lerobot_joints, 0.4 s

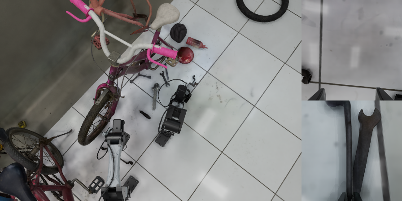R joints -73 86 18 23 14 13, 54 -545 21, -3 -73 -68, -100 3 1, 5. L joints -53 98 89 -82 1 -58, 182 -16 171, -2 0 -100, 9 -100 0, 40. Camera 6 -77 1420, 15 -18 -97, -81 -59 -1
{"right_j1.pos": -73.1, "right_j2.pos": 85.7, "right_j3.pos": 17.9, "right_j4.pos": 23.1, "right_j5.pos": 14.0, "right_j6.pos": 12.8, "right_grip.pos": 6, "left_j1.pos": -53.1, "left_j2.pos": 98.2, "left_j3.pos": 89.3, "left_j4.pos": -81.7, "left_j5.pos": 0.6, "left_j6.pos": -58.5, "left_grip.pos": 41}

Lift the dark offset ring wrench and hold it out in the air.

{"right_j1.pos": -71.9, "right_j2.pos": 77.0, "right_j3.pos": 18.7, "right_j4.pos": 12.8, "right_j5.pos": 14.9, "right_j6.pos": 13.7, "right_grip.pos": 0, "left_j1.pos": -52.8, "left_j2.pos": 98.1, "left_j3.pos": 88.6, "left_j4.pos": -81.1, "left_j5.pos": 0.8, "left_j6.pos": -58.1, "left_grip.pos": 41}
